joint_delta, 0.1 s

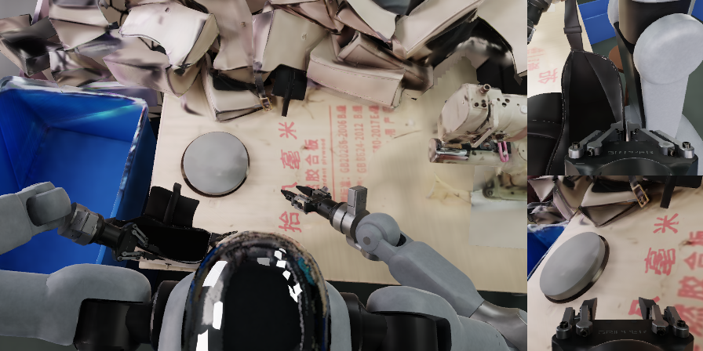R joints -73 32 -10 119 72 -19 7, 352 -71 67, 49 65 -58, 41 -76 -50, 54. L joints 63 18 28 -120 -31 -32 44, 135 236 150, -20 -74 -64, -97 26 0, 8. Camera -2 1 1238, 32 0 -95, 6 -100 2

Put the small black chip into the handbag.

R467395499502379575463492 L500500500500500500500492
